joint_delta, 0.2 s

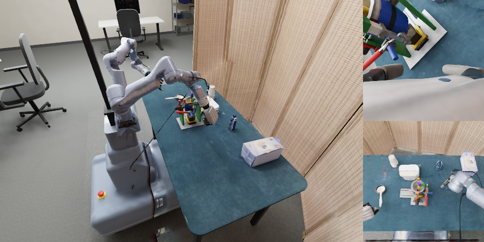R joints 94 -66 8 -69 100 55 -76, 478 -158 164, -5 72 -70, 65 -50 -57, 57, tips -12 100 121, -24 147 135, -28 82 82, -48 88 81, -64 89 70. L joints -36 -59 28 -71 120 96 34, 298 332 155, 54 10 -84, 19 -98 0, 31, tips -17 105 109, -2 132 135, 8 89 66, 27 85 67, 45 85 61. Camera 66 -923 873, 24 73 -65, 95 -32 -1

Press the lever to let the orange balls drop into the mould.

R489493509524498510480506t500501499i500500500 L500500500500500500500507t500500499i500499500r500500500
